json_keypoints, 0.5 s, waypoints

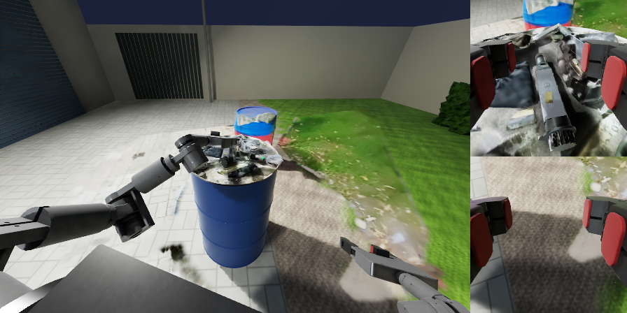R 705 -416 657, 75 -2 -67, -1 -100 2, 106. L 927 344 996, 90 4 -43, 3 -100 -4, 103. Base. Head 18 33. Camera 127 16 1430, 80 26 -54, 31 -95 0
{"right": {"points": [615.5, -414.1, 737.3, 705.5, -353.1, 656.3, 704.6, -479.1, 658.6]}, "left": {"points": [818.7, 338.6, 1046.7, 928.9, 282.4, 992.9, 925.4, 405.4, 998.4]}, "base": [0.0, 0.0, 0.000], "head": [0.313, 0.574]}

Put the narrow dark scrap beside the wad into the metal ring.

{"right": {"points": [615.5, -413.5, 737.3, 705.6, -352.6, 656.4, 704.7, -478.6, 658.7]}, "left": {"points": [746.4, 422.7, 1038.5, 814.4, 339.9, 955.6, 865.7, 451.9, 981.3]}, "base": [0.1, -0.3, -0.001]}
